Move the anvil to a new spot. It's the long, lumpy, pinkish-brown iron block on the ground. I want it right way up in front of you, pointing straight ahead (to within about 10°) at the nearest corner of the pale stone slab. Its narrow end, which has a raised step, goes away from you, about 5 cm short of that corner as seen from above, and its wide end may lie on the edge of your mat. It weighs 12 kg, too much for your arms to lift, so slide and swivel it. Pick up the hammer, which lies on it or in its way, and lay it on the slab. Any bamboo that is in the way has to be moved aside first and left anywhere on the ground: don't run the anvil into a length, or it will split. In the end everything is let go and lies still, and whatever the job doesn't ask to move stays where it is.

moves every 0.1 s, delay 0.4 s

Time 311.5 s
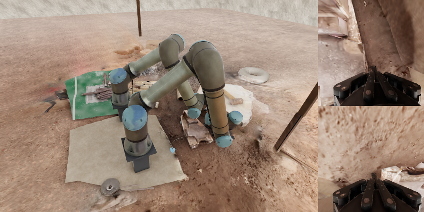C537 R601725453493594535402499483000 L598726469511599495598490518000

R498500499 L499498498
L499498498
L499499498
L499499498
L499499498
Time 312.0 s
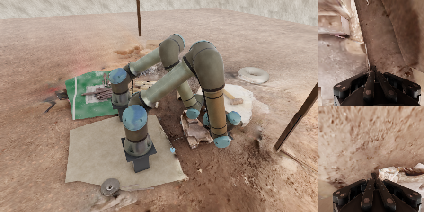C537 R599726453493594535402499483000 L596727469511599495598490518000

L499499498
L499499498
L499499498
L499499498
L499499499
L499499499
L499499498
L499499498
R499500500 L499499498
L499499499
R498500500 L499499498
R498501500 L499499498
L499499499
R498501500 L499499499
R498501500 L499499499
R498501500 L499499499
R498501500 L499499499
R498501500 L499499499
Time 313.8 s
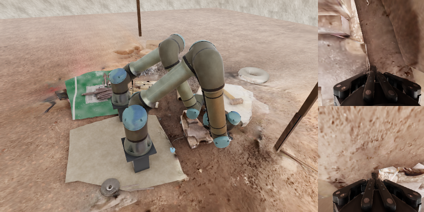C537 R599725453494594535402500483000 L596727468511599495598490518000

R498501500 L499499499
R498501500 L499499499
R498501500 L499499499
R498501500 L499499499
R498501500 L499499499
R498501500 L499499499
R498501500 L499499499
R496500499500501500500 L497499498
R493499498500502500500 L496499497499502500500
R491499497500503501500 L494499496499503501500
R491500497500503501500 L494499496498503502500
R500500500500500500500 L500500500500500500500
R500500500 L500500500
R506500502 L507501503
R502501501 L504501502
R502501501 L505500502
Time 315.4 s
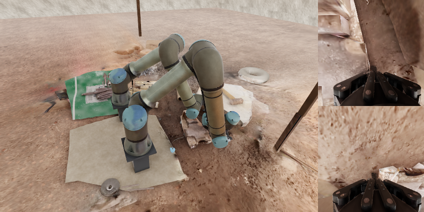C537 R598725452495594535401500485000 L595727468510599493598491516000

R502501501 L502499500
R503501501 L503499500
R502501501 L502500500
R501502501
hold
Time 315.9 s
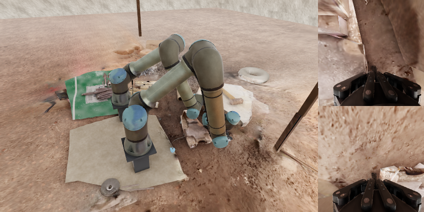C537 R599724452495594535401500485000 L597727468511599494598490517000

hold
hold
hold
hold
R498503500501501501500 L497500499497502501500
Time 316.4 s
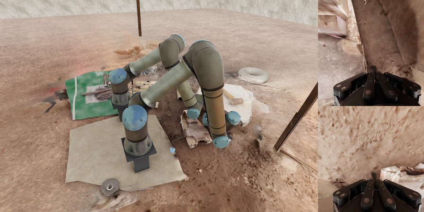C537 R599725453495594535401500485000 L597727468511599494598490517000

R495506500503501501500 L493500498495503503500
R494505499 L493500498495502502500
R495502499 L494499499
R496500499 L497498499
R497500500 L497498498
R496499499499501500500 L497498497500501500500
R496499499 L496498497
